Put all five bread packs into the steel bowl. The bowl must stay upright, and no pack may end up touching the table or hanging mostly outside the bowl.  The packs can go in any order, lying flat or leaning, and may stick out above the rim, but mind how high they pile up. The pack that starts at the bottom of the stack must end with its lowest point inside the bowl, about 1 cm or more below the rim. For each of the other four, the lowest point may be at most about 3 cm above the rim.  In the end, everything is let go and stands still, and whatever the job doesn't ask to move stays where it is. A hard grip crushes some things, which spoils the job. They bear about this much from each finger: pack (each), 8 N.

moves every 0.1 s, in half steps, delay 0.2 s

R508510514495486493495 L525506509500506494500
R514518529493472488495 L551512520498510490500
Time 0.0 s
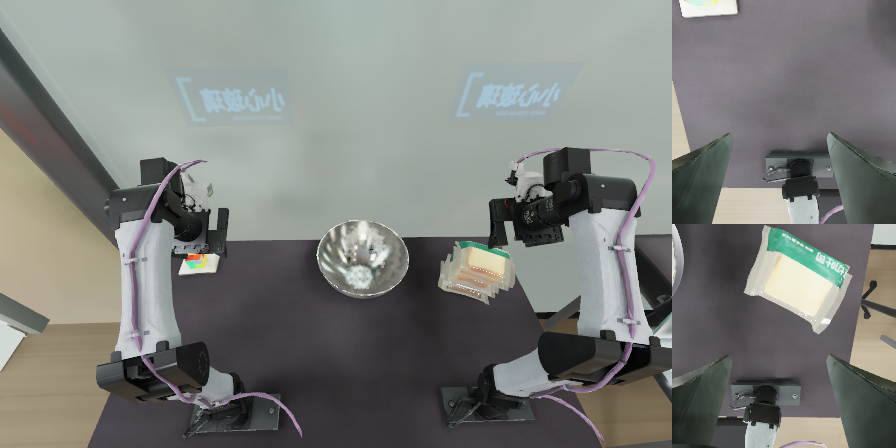C549 R599640355497588548600500507087 L422642348498589546600501504087

R526536554486446477495 L596522530494518481500
R536542572483426470495 L627528536493522473500
R540550583485410469495 L648530530491522467500
R543554588485402469495 L657528520488522466500
R543560588489396474495 L661526503484520466495
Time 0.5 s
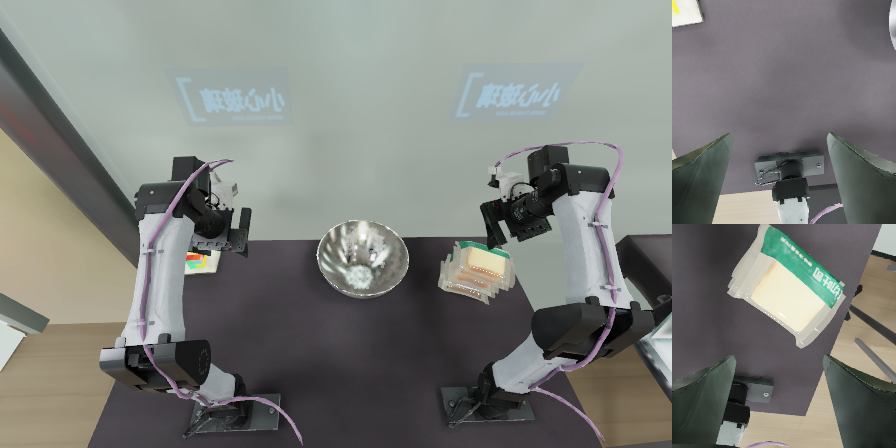C549 R602649364495593536595493531080 L436646352509591542599494492087

R542564591489392479495 L662526494482520466495
R538570588491394484495 L662526483481516469495
R534574588493394488495 L661526477480514473500
R526560569495410493495 L660530478482504482495
R519544557499426498495 L657534483484496487500
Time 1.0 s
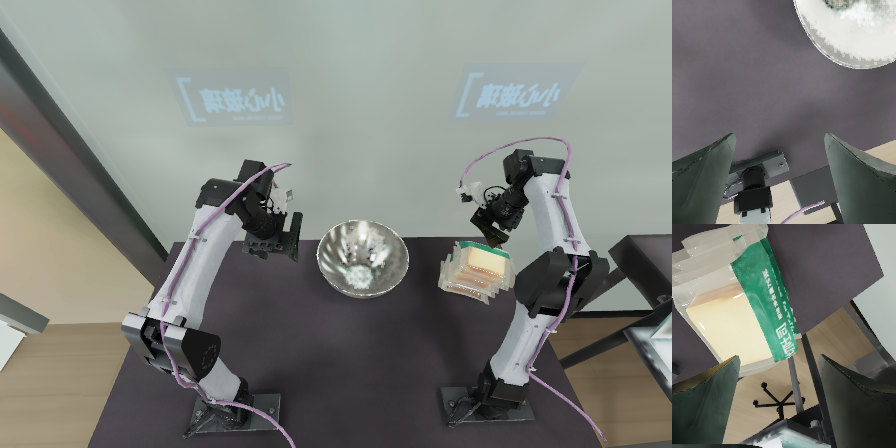C549 R610666380492598517557491581071 L467652352530591529594477476082

R511516539504452500495 L652538496491480495500
R505498524508472503495 L646538507501468502500
R502490514508484503495 L640532520512456504500
R502488510506492504495 L640524529522446502500
R501488508506496504495 L639510534529442492495
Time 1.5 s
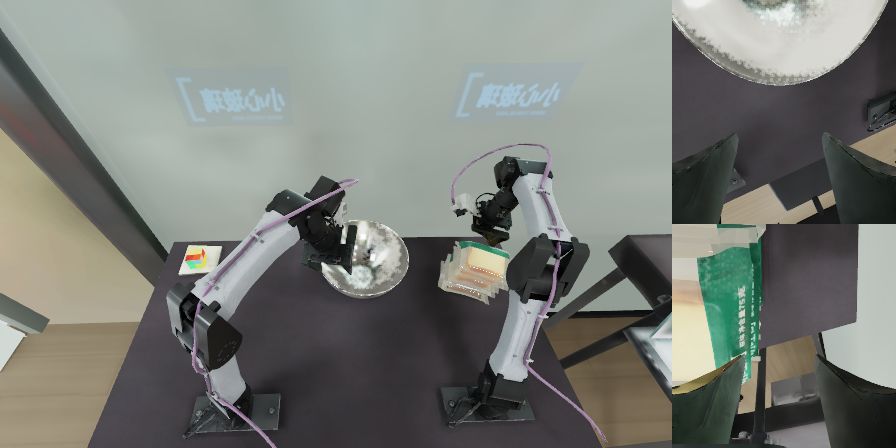C549 R612675388490599510525493597063 L501661349533591523593472476078

R502488510506498504495 L641504533533440484495
R500494506504498505495 L640502531532440474495
R500496504502498504495 L642500530530442468500
R498502501501500502495 L641500528526444459500
R499502503500500500495 L645500527523446452500
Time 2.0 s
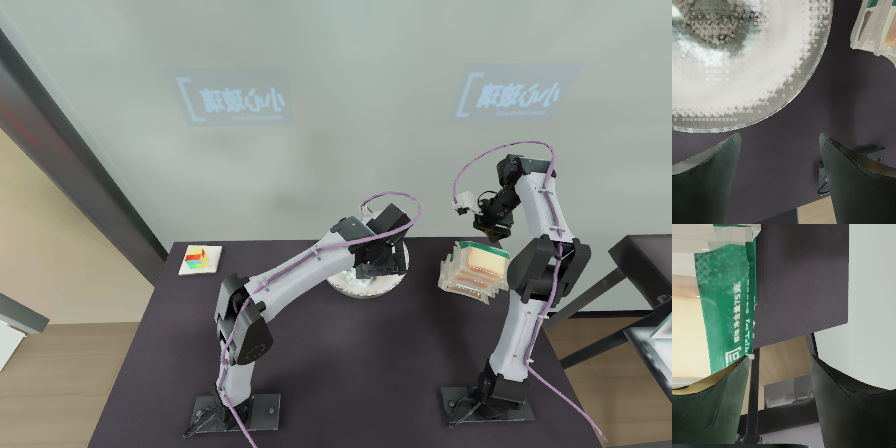C549 R613674389488599512522491597054 L532668351529583547595469496072

R499504498498500501495 L642500526518450443495
R501504497498500501495 L644498523515452437495
R500504500500500500495 L643498517510454429500
R500504500500500500495 L645500510507456422500
R501504497497500499495 L640502494501458413500
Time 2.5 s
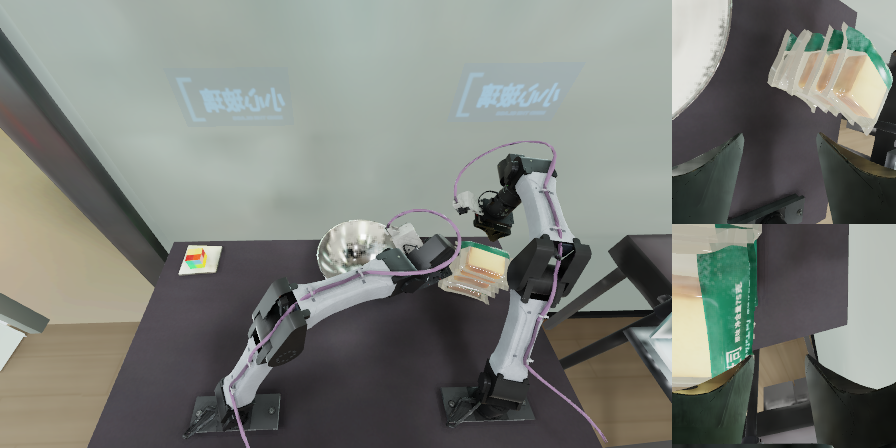C549 R612674389487598512522491597047 L561672354538566565580442512068

R501504497497500499495 L634504484496460406500
R501504497497500499495 L601504478492466421495
R502502499500500500495 L572506479489472435495
R502502499500500500495 L536488494493480457500
R501502497497500499495 L516470507497486471500
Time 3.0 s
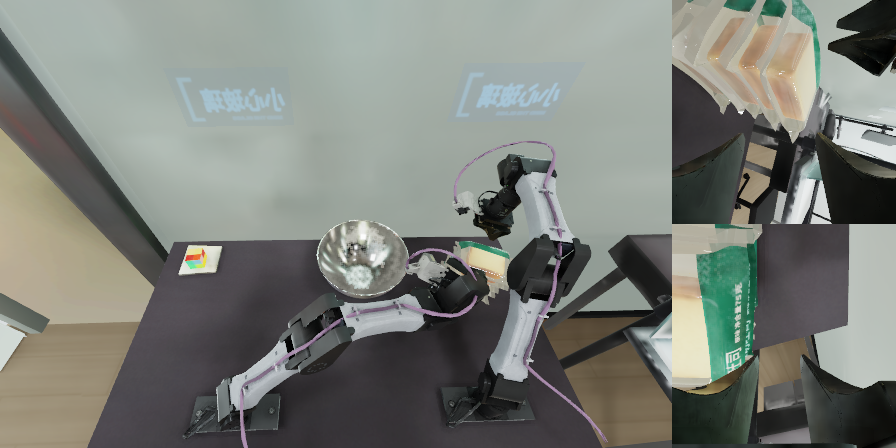C549 R612674389487598512522491597037 L592677351551538577530408525064

R501502497497500499495 L506464510499490483500
R500500500500500500495 L507468508501494487500
R501500502502500499495 L509468505502496488500
R500498500500500500495 L506474504503496490500
R501498497500500500495 L506480504501496493500
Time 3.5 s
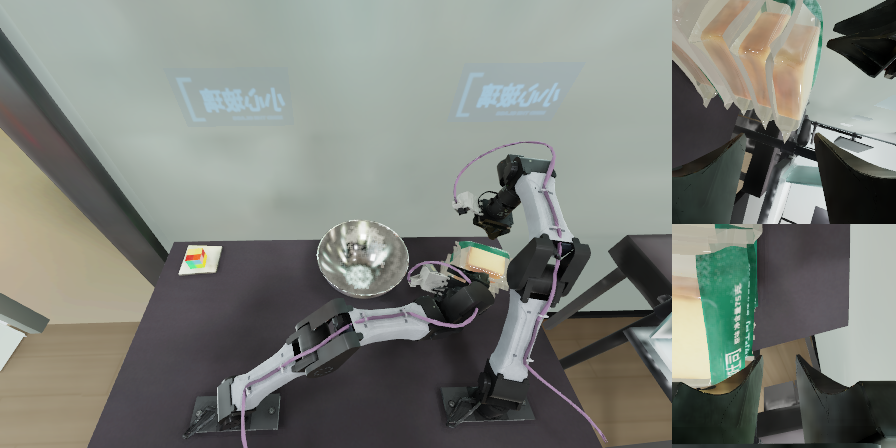C549 R612674389487599512522491597029 L594677350551534579517406529063

R500498500500500500495 L504492500
R500498500502500499495
R500498500502500499495 L501510497
R501498497500500500495 L503512497
R499496498500500500495 L502506495
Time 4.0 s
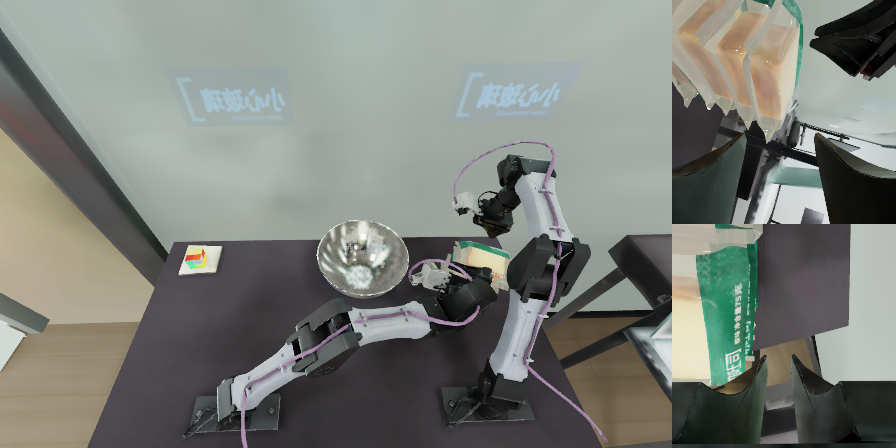C549 R612674389487599511522492597020 L595673351550530581512405528063

R500496500500500500495 L501502497
R501496502502500499495
R501496502502500499495
R500496500502500499495
R500496500500500500495
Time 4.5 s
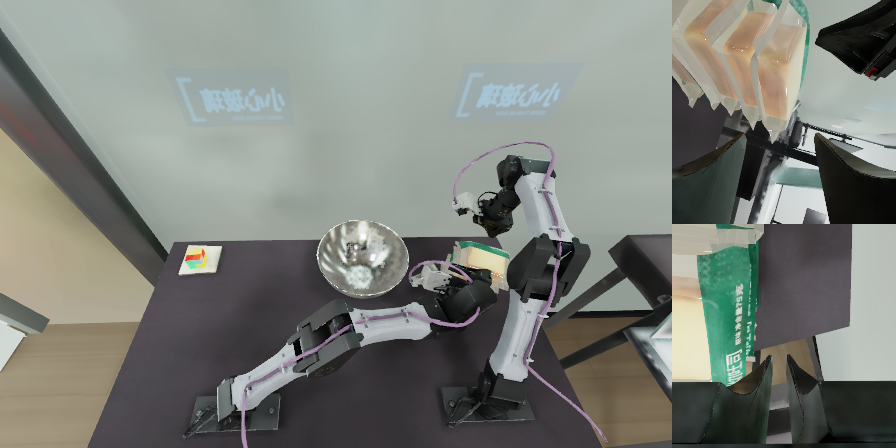C549 R612675389487599511522492597011 L595675351550531581513405529063

R500496500500500500495
R501496502
R502496504
R501496502
R503508497 L515512511502502499500
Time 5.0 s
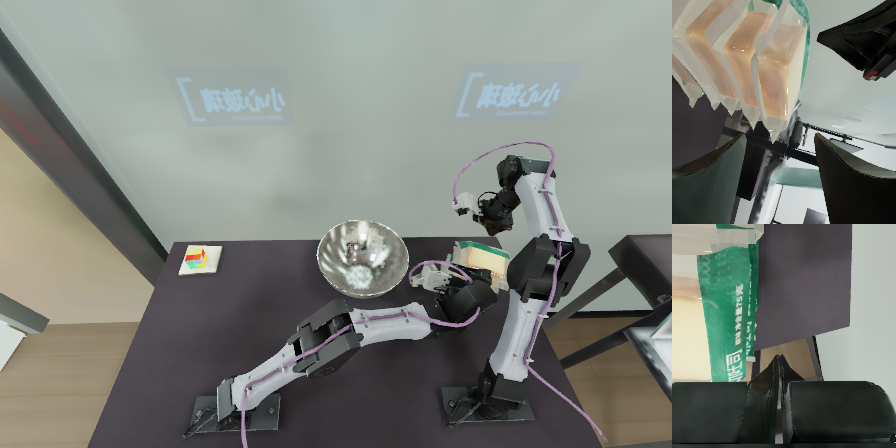C549 R612675389487599511522492597000 L595675351550531581513405529063

R504522490 L529526523
R504536472 L531534535
R502538458 L526540541500504504500
R494518455 L514528533500506504500
R487502453 L502510527
R483492457 L499504518
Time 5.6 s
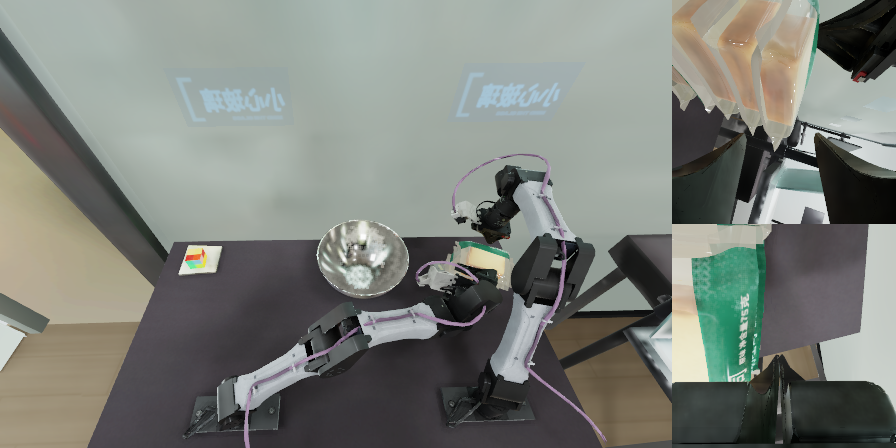C549 R613682386487599510522493597000 L601678353551530580512405528063

R480492456 L500504511
R478496457 L500506506
R475500456 L499508509
R476502458 L497506510
R476502458 L497506510
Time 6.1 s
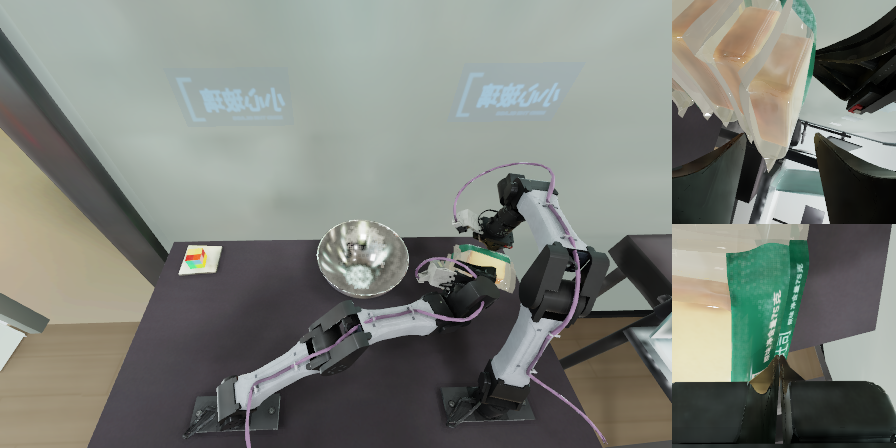C549 R612682378487599511522492597000 L601678355552530580512405528063

R479502470 L498506505
R481502480 L501504502
R482502488 L499498498
R483504490 L498492496
R484502492 L495492493500498500495
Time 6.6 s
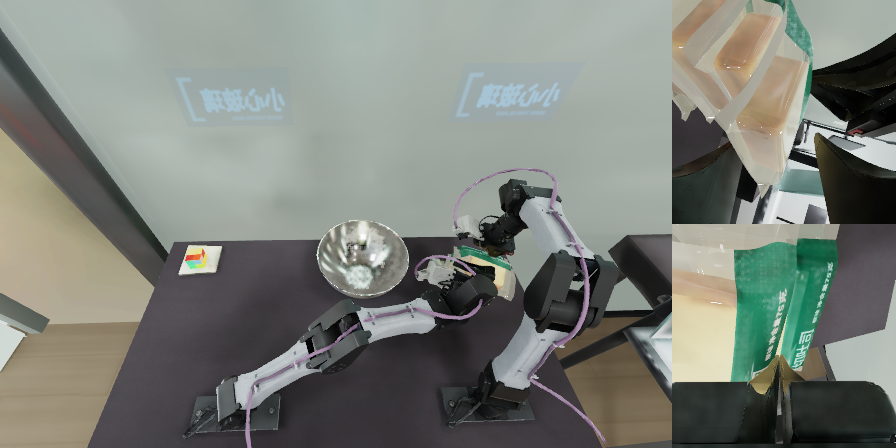C549 R611681373487599512522491597000 L601679356553531579514405528063

R485502491 L494490492500498500495
R488502492 L494490490500498500495
R493500494 L493488488500498500495
R497500497 L493488488500498500495
L491488489500498500495
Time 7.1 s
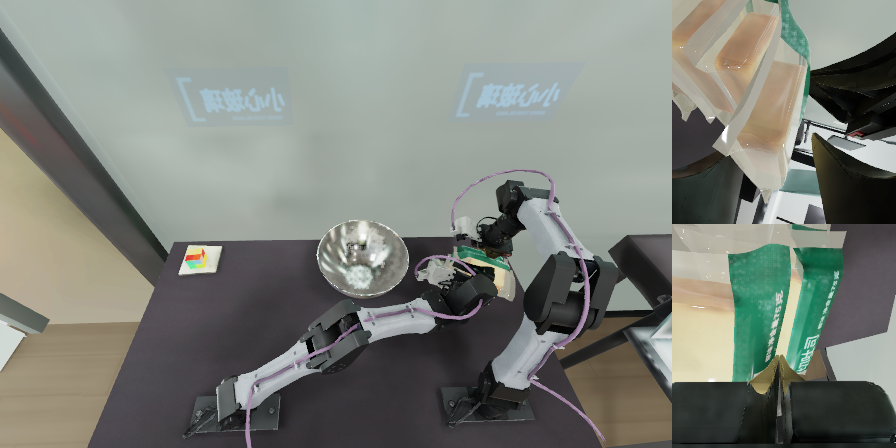C549 R609682372487599511522492597000 L601679356553531579514405528057

L492486490500498500495
L492484490500498500495
L492482490500498500495
L492482490500498500495
L491480495499498498495
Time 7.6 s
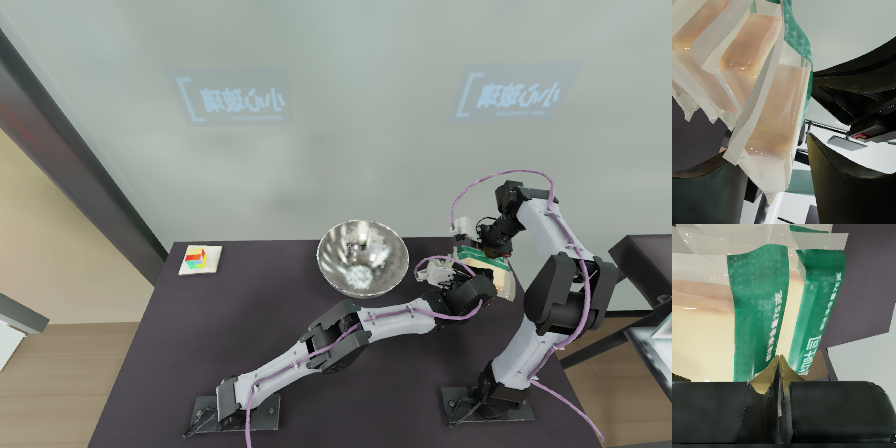C549 R609682372487599511523492597000 L601680356552531579514405528049

L492472497501498497495
L494468496502498495495
L497472497500498496495
L500482496500498496495
L503490497501500497495
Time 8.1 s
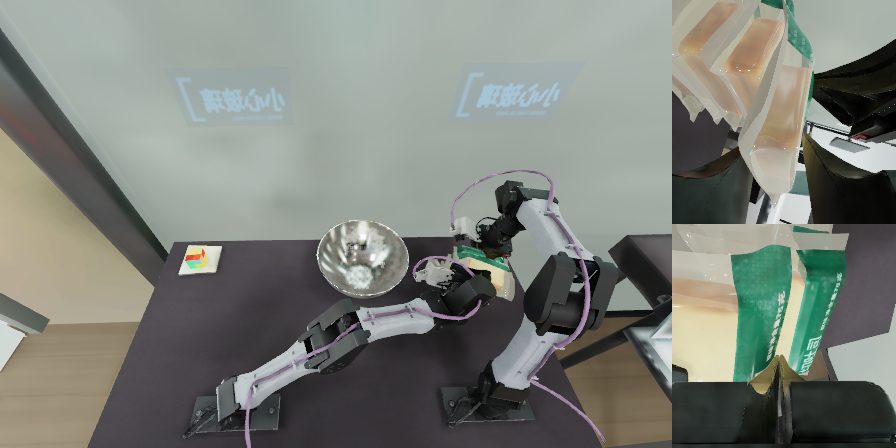C549 R609682372487599511523492597000 L600679356551532580515405528041

L503494497501500497495
L504496498499500498495
L504496498499500498495
L504494498499500498495
L504494498501500497495
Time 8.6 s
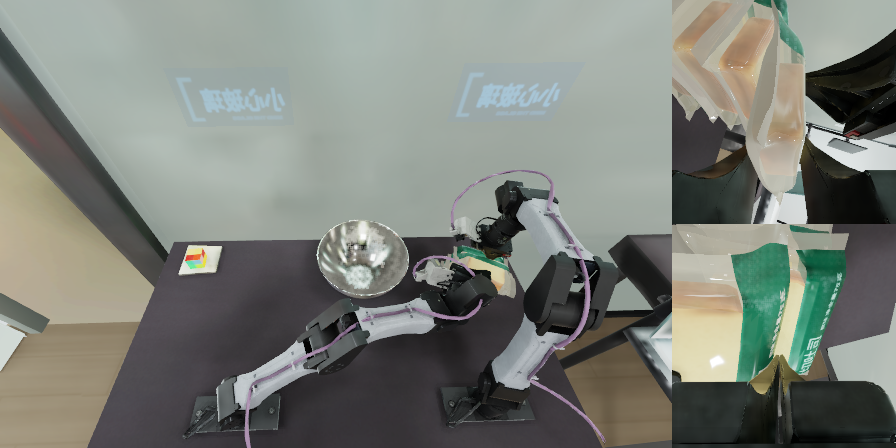C549 R609682372487599511523492597000 L599678356551532580514405528033

L502494499501500497495
L502496499499500498508
L503496501
L501496502
L501496502
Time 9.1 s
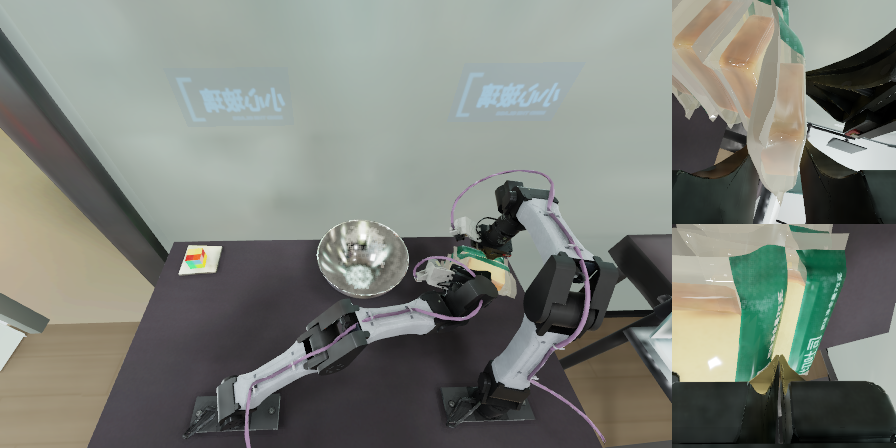C549 R609682372487599511523492597000 L600678355551532580514405529031

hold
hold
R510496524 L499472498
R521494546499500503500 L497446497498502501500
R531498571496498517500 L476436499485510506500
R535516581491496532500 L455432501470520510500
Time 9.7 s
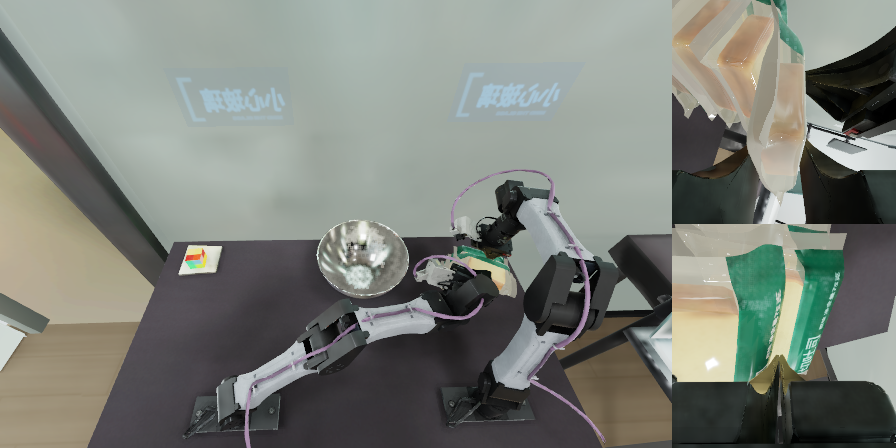C549 R609680373487598512523491597000 L599677355550533580515406529031

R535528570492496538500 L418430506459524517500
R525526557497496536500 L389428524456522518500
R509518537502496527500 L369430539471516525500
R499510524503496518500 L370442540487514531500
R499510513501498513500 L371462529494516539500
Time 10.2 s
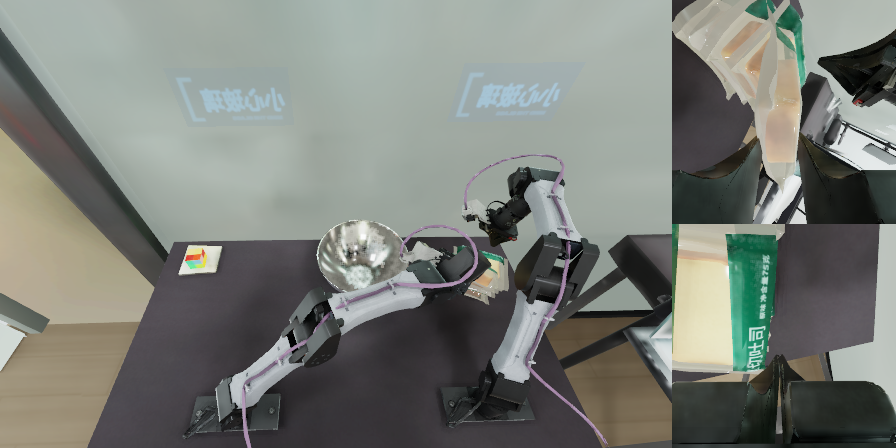C549 R615681385474596507523499597000 L583668356547560565536420548031

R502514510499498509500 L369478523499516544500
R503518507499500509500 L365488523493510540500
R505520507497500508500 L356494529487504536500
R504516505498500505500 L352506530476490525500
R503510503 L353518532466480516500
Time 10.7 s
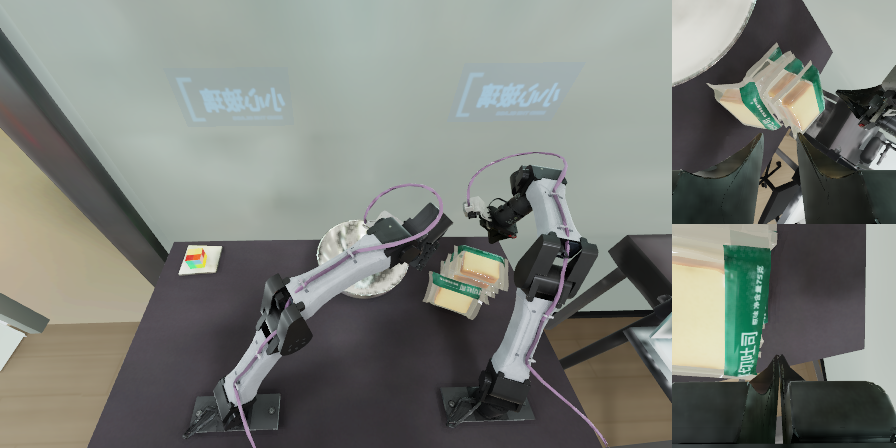C549 R614681387469595508521498598000 L553659362531575559556436552030

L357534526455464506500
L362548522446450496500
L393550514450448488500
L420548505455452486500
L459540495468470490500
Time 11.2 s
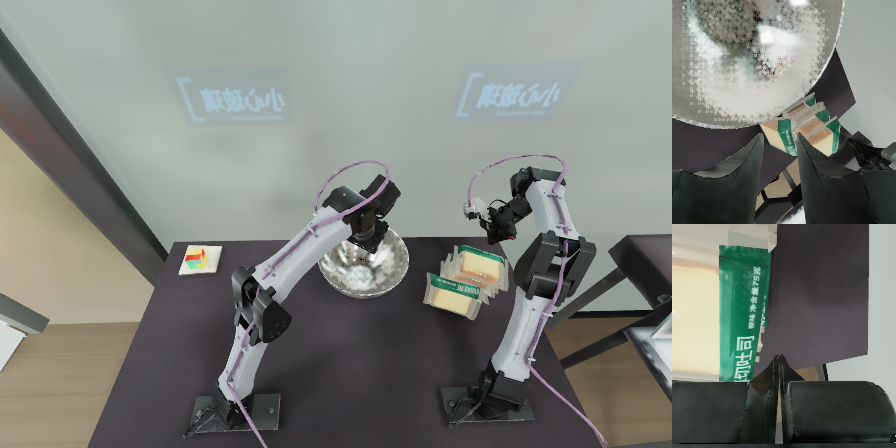C549 R614683387467594507521500598000 L522659369512588545546454576030

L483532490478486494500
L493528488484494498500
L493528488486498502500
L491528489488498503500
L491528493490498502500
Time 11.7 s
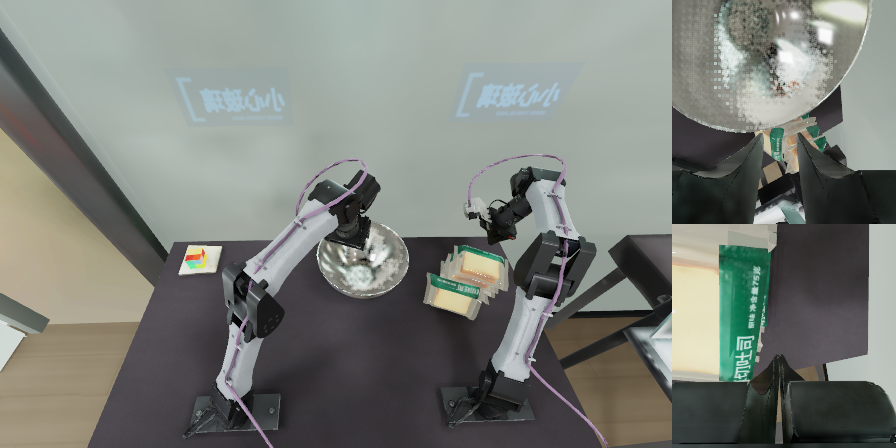C549 R614683387467594507521500598000 L515661370511592537530462587030

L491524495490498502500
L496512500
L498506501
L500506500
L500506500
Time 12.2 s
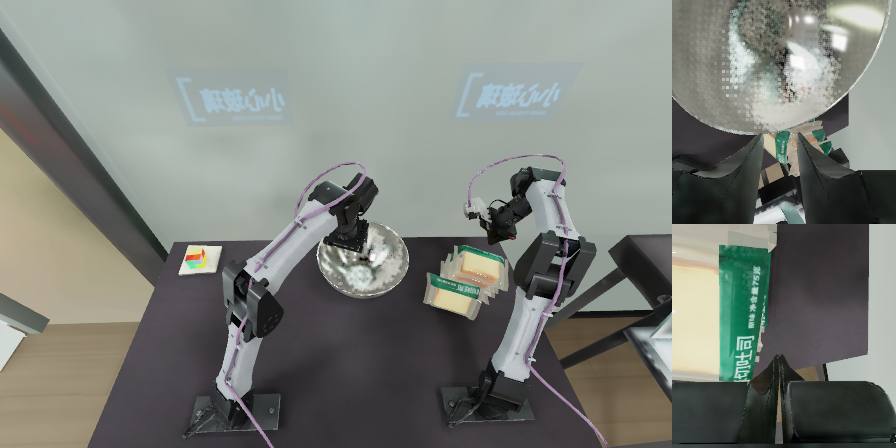C549 R614683387467594507521500598000 L514663369511594532530466589030

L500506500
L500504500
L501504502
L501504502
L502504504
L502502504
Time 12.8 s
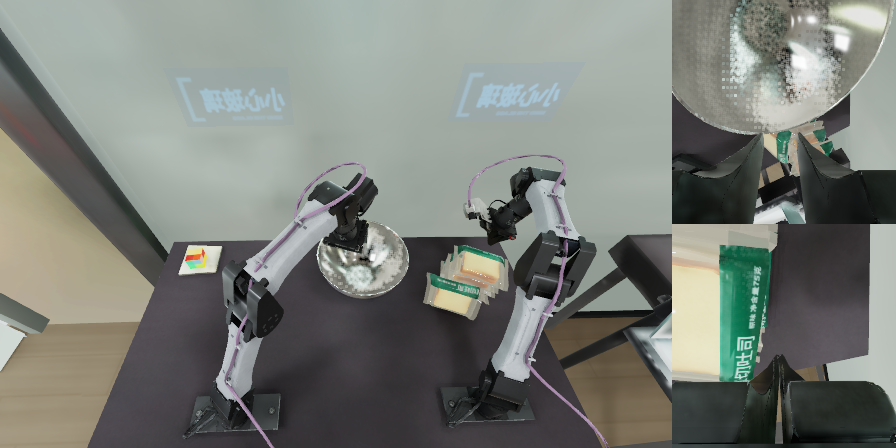C549 R614683387467594507521500598000 L514664368510594532530467589030

L502504504
R485484485502498495511 L508502477503506503500
R466472471504496488511 L516502450505512507500
R428460456501490482524 L515506405512522513500
R394454448497486477516 L520492369519532514500
R368474446485484480522 L506486351523536514514
R366500447473486481513 L490492355527536513509
R389530431465498482522 L471512365528536515519
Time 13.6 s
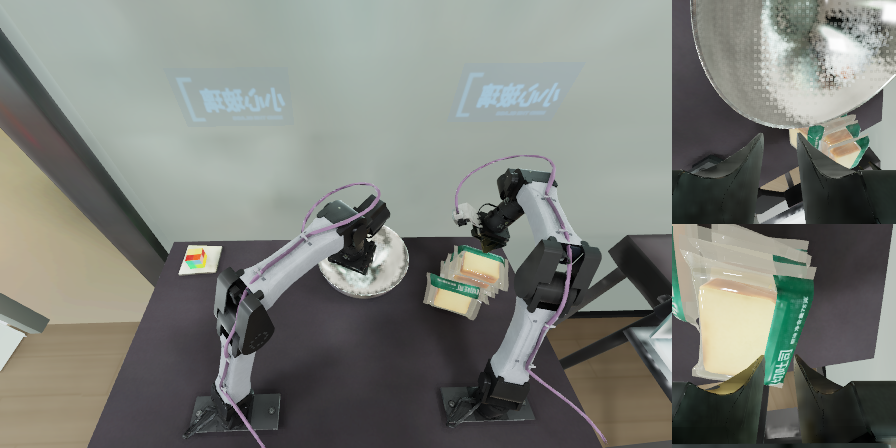C549 R603678379474596504514500599029 L517668352508595531543468585033

R407550415462508481515 L458526372528536516514
R442548418469516482516 L456526403526530515517
R464532433482518483508 L459522431522524512508
R483510464495514489500 L473510470518514508500
R491498484500510494500 L483504490513508505500
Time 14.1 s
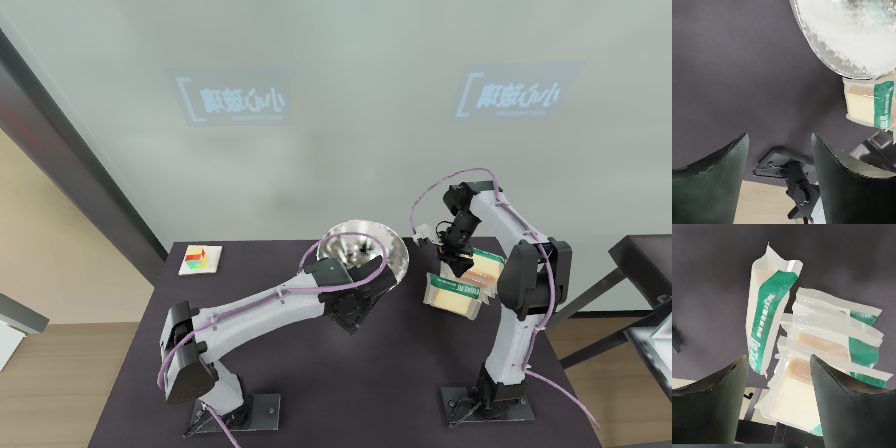C549 R582686363483596479512523597058 L513672324511591540563462568060

R493496499503504497500 L492498501512506504500
R492498501 L494498500510506503500
R494496500 L495498498508506503500
R492496501 L495498498508506503500
R494496502 L495496498507504501500
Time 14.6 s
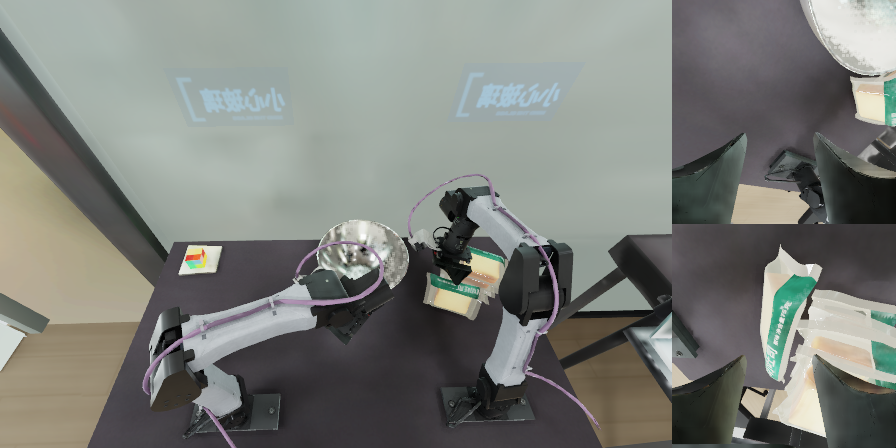C549 R581687360485596478518524595060 L511673322510589544566461564062

R496498502 L496498500
hold
hold
hold
hold
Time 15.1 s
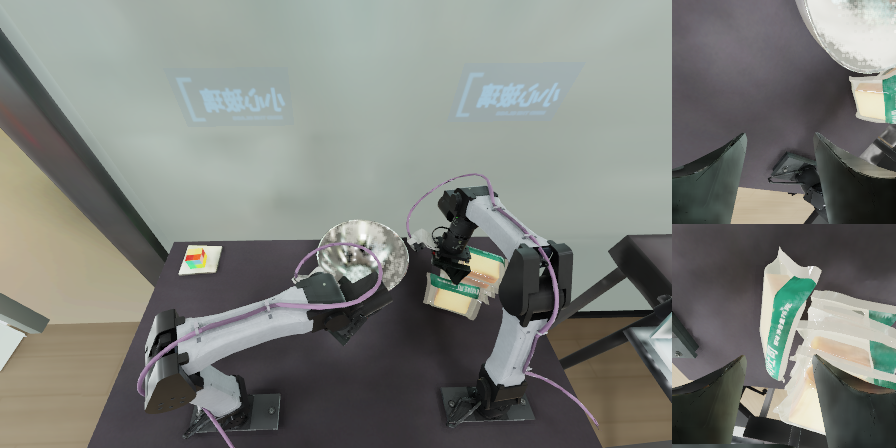C549 R581686360486597479517523596060 L510672322510588546568459561062

R493520499500506500500
R488540496501510502500
R486554486497512503500
R485556480495512504500
R486550477495510504500
R486542477495508504500
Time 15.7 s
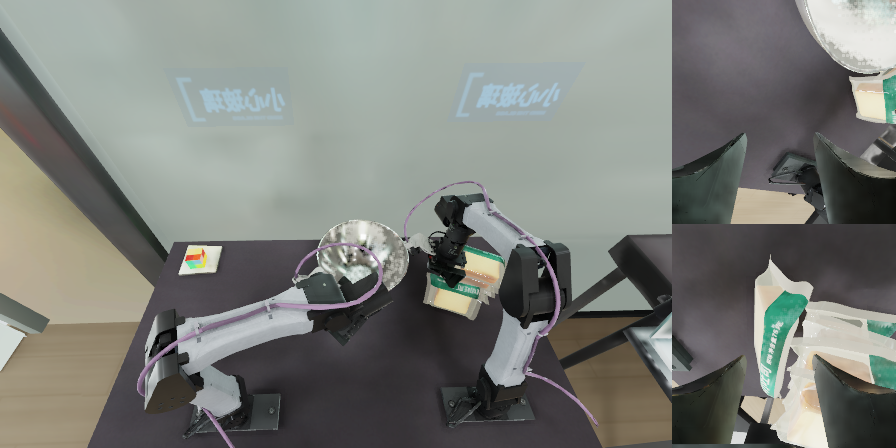C549 R580692361486597482520521596060 L510673322510588547568459561062

R487538479495504504495
R490536480495504504495
R491524482495502504495
R491510484495502504495
R493502488498502505495
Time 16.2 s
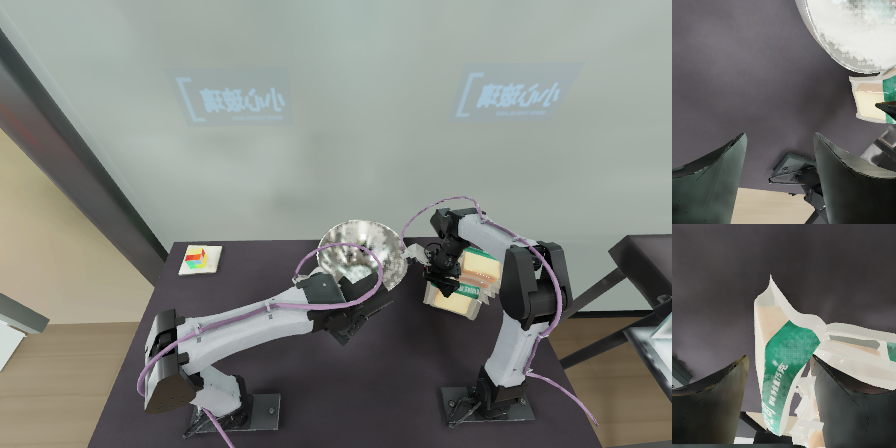C549 R578702357485597482523521595056 L510673322510588547568459561062

R494500490500502504495
R492500490498502505495
R492502490497502503495
R493502492497502503495
R493502492497500503495
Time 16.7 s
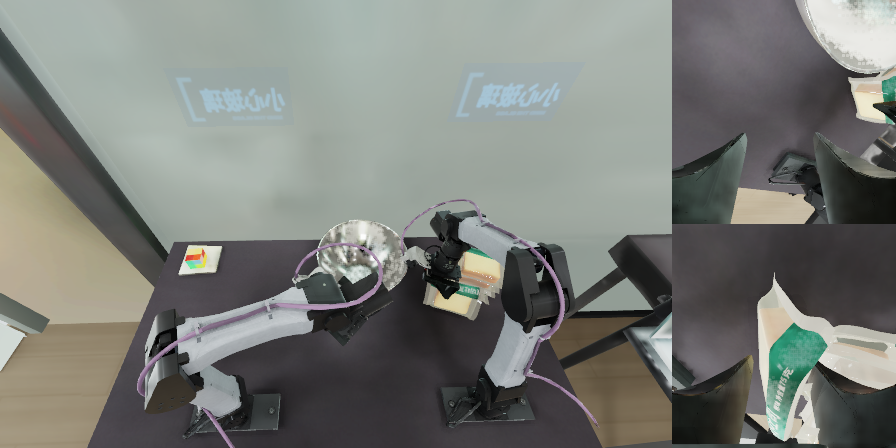C549 R578702356485597482524521595048 L510673322510588547568459561062

R493502494498500505495
R495502493497500503495
R494502496497502503495
R497502497499500503495
R497502499499500503495
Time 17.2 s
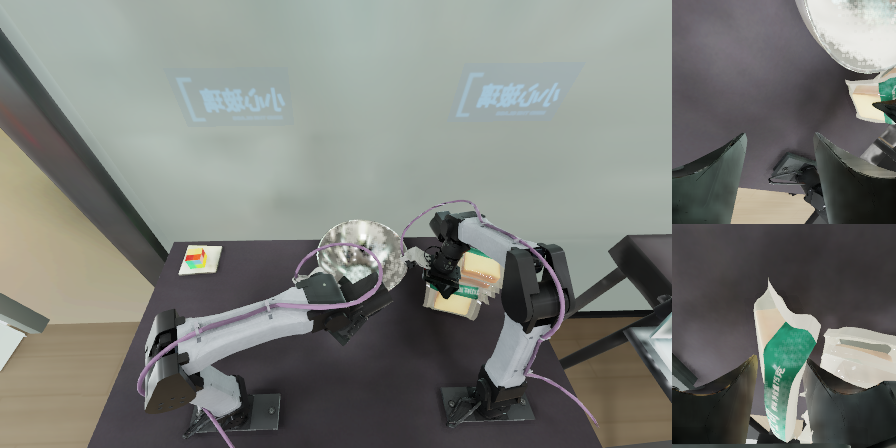C549 R577702355485597481524522595039 L510673322510588547568459561062

R499502498498500501495
R500500500500500500495
R500500500500500500495
R500500500500500500495
R500500500500500500508
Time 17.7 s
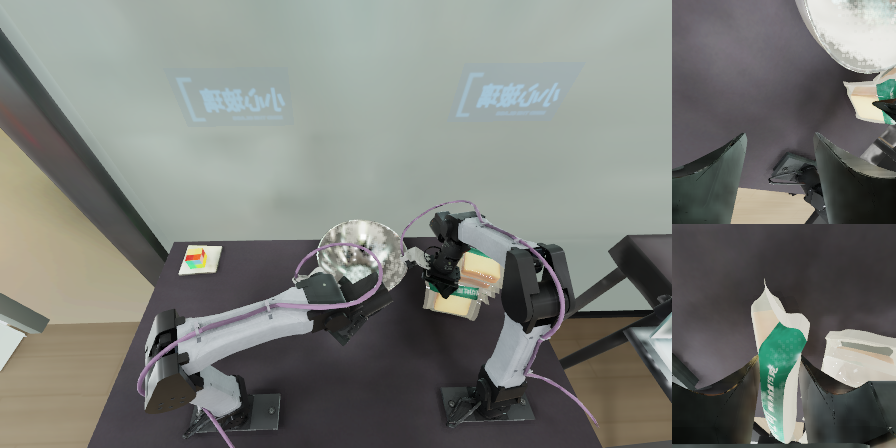C549 R577703355484597481524523594033 L510673322510588547568459561062

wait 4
R499492498
R500484496
R499478498
R498470496
R496474502
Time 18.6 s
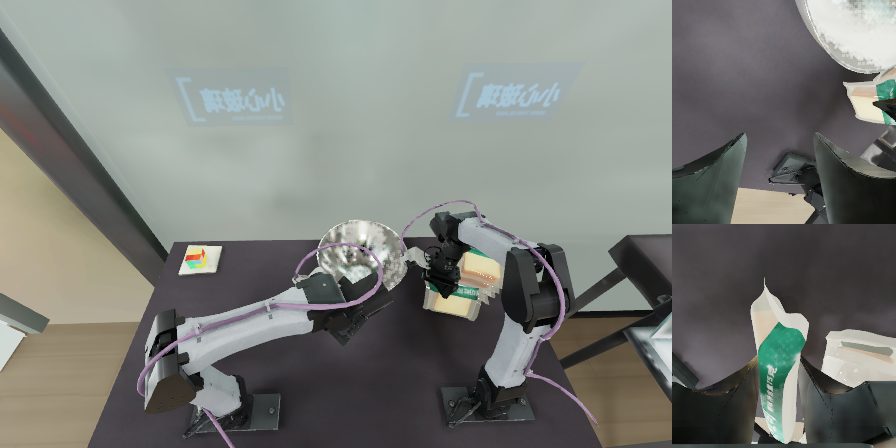C549 R577702354483597481524523594032 L510673322510588547568459561062

R497480508
R496484512
R496486512
R496486512
R496486512
R497488510
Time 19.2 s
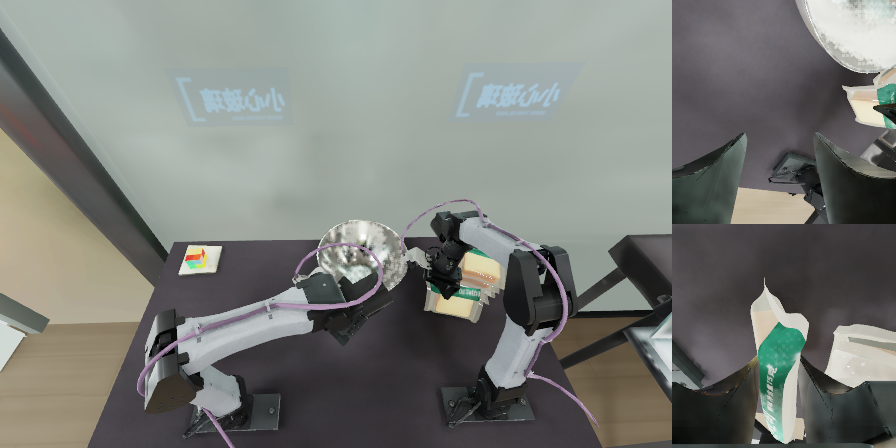C549 R577700353484597480524524594032 L510673321510588547568459561062

R499492507
R499496503
hold
hold
hold
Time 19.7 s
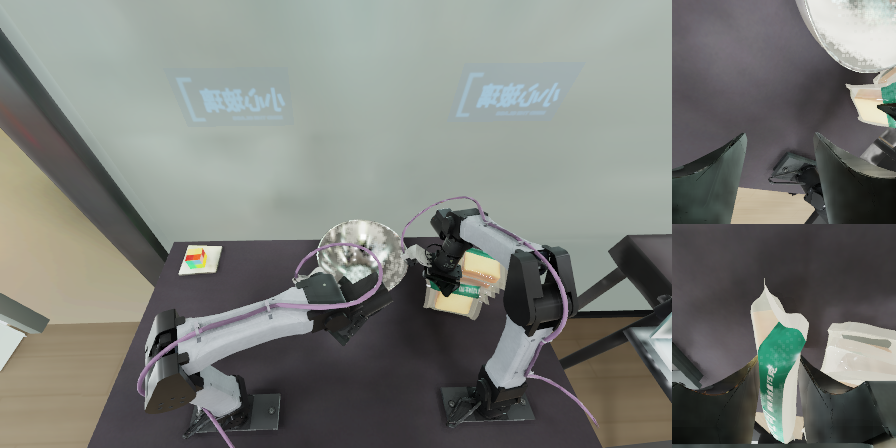C549 R577699354483597481524522595032 L510673321510588546568459561062

R499474498
R498448494
R488414496504502500500
R480396499509502501500
R459388510518506497500
R441390520524510496500
R418404527531512496500
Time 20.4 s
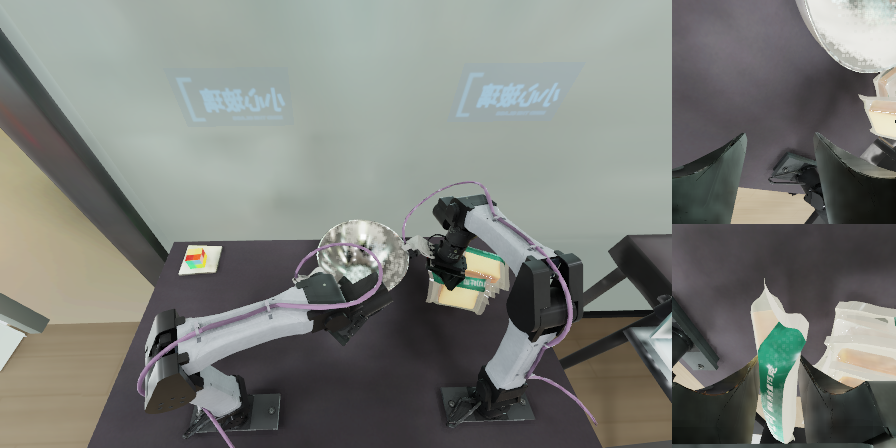C549 R574683353484597482524521595032 L510673321510588546568459561062

R407416532533516495500
R396436532533514495500
R388452533532514498500
R384482539530510494500
R378500550533506491500
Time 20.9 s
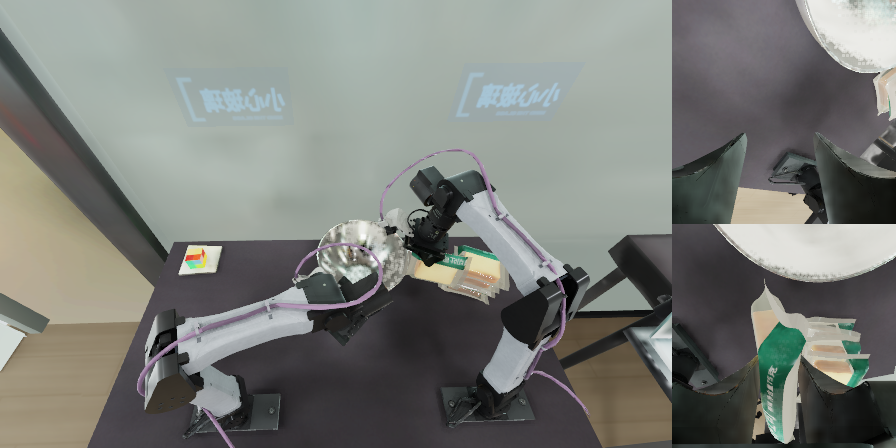C549 R553660357480598508524497597032 L510673321510588546568459561062

R381514557540504486500
R385520562545502484500
R394526567549500478500
R402528573554500474500
R423530566549502471500
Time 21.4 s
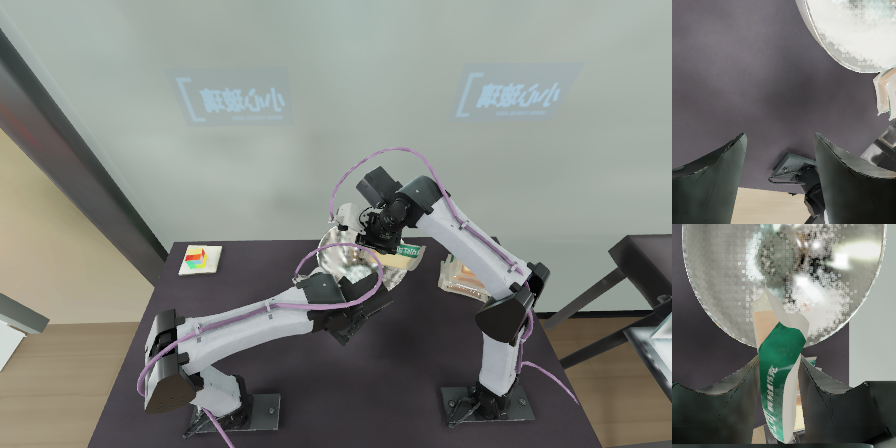C549 R523656364476591533519471594032 L510673321510588546568459561062

R445528555542506472500
R477520544530508477500
R497514536521508483500
R508512529514506486500
R506514526509504490500
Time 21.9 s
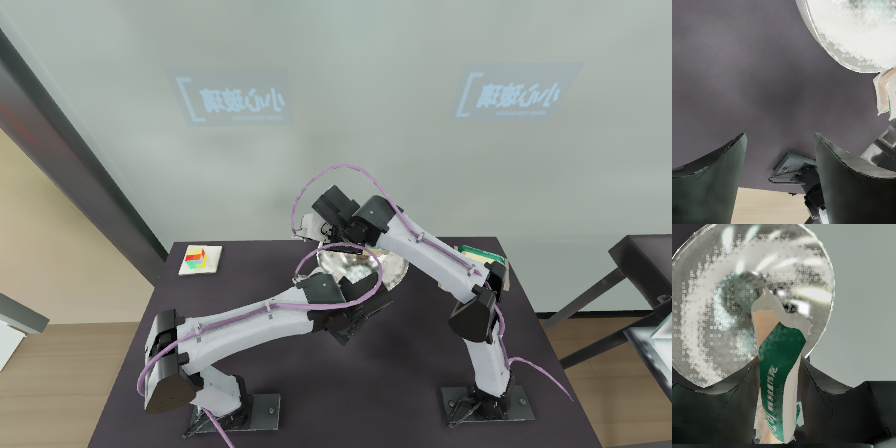C549 R507659370483583554513448584032 L510673321510588546568459561062

R505518522506504489500
R504518520504502490500
R502520516503502490500
R501516513502500495500
R501506508
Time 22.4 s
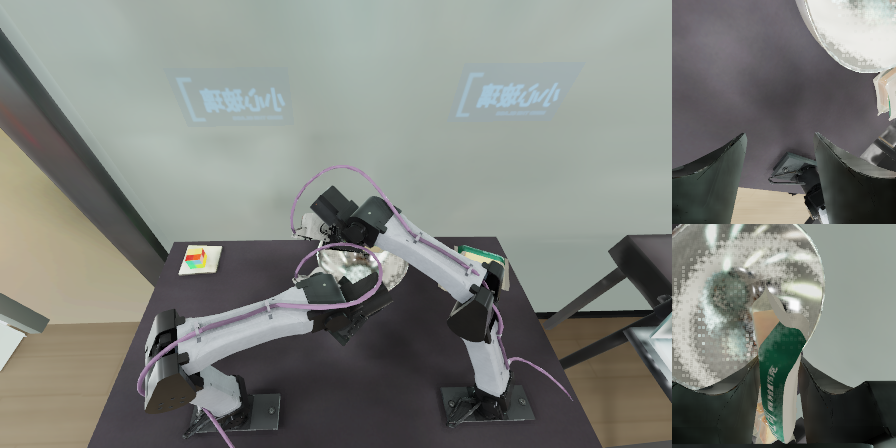C549 R508659372487581557513444582032 L510673321510588546568459561062

R505502502
R506506498
R505506496
R505506496
R503500497
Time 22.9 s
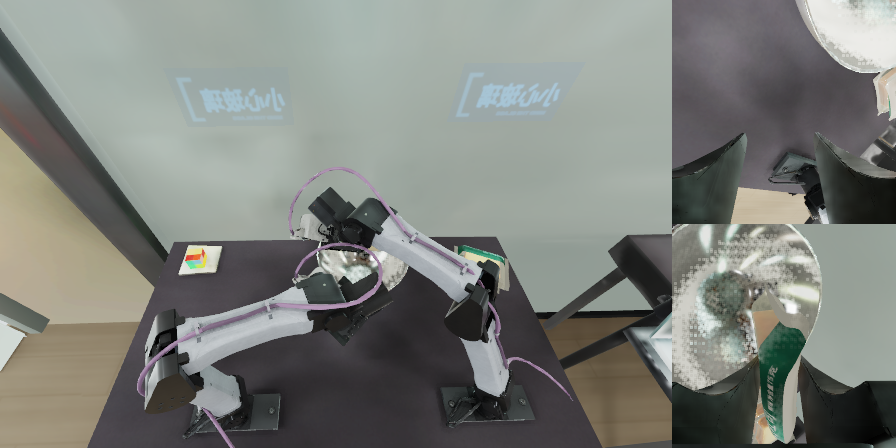C549 R507660374487580559512443581032 L510673321510588546568459561062

R501496497
R499494498
R501494497
R500492500
R501492497
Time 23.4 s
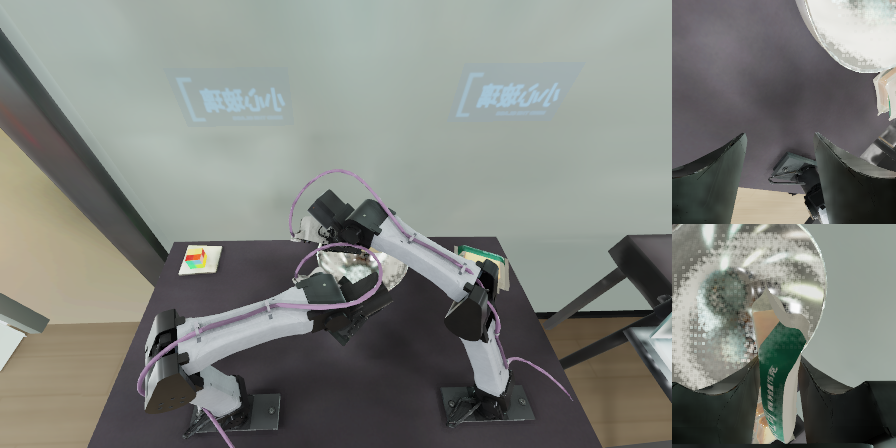C549 R508662374489581558511443582032 L510673321510588546568459561062

R497520503496500500500
R496550510489500500500
R497598514480500499500
R503638518471500499500
R509648518470500495500
R508644514472500496500
R503628507479498496500
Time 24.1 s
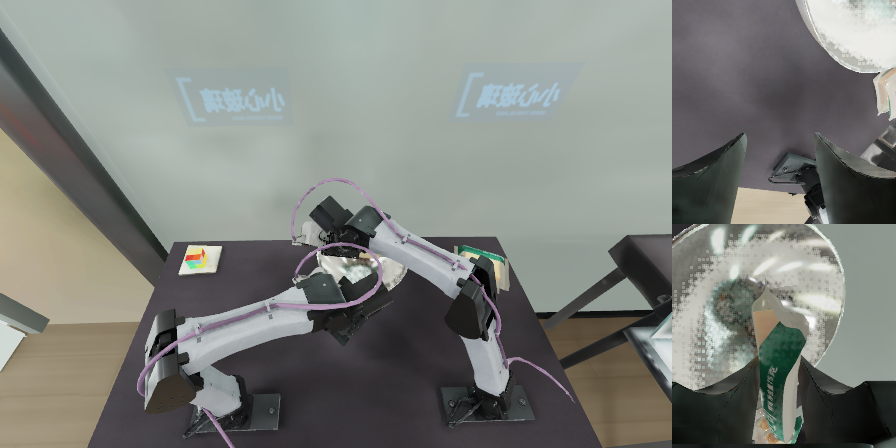C549 R507673376487584553513448585032 L510673321510588546568459561062

R503612503482498494500
R503578501487498495521
R505554502490500496521
R505540502490500497512
R505538502490500497500
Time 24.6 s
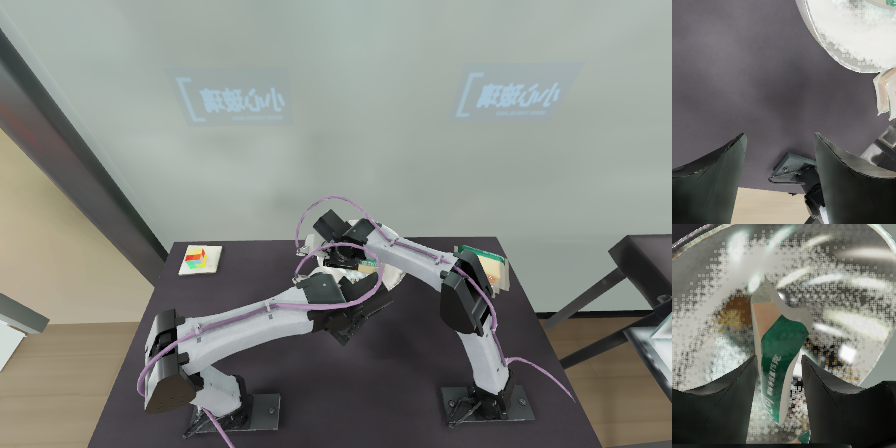C549 R508689377487587547512454588046 L510673321510588546568459561062

R505538502491500495500
R505536502491500495500
R505534502492500497500
R503522501
R502508499
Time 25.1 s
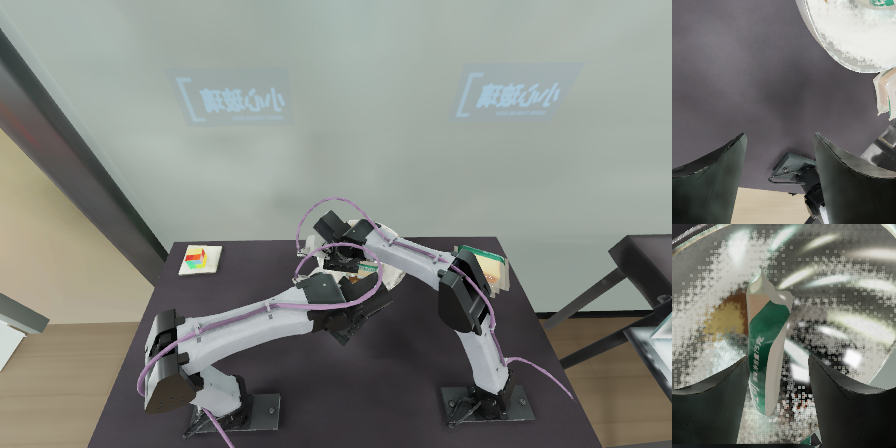C549 R508692378488588545512456589053 L510673321510588546568459561062

hold
hold
hold
R500474494
R499446487
R514424488495490498495
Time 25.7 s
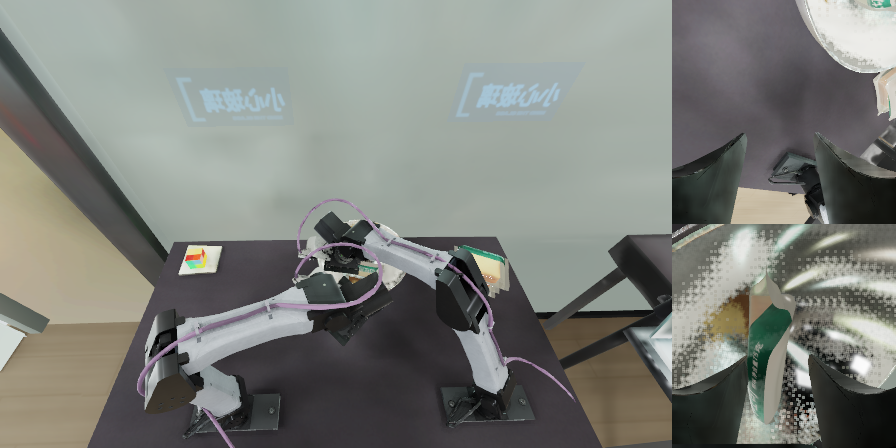C549 R509694378489589543511458590053 L510673321510588546568459561062

R518404497493478503495
R557414511480458508495
R590420526473444513495
R617424543478460515495 L527498513505502496500
R618428551489476515495 L554496526507502491500
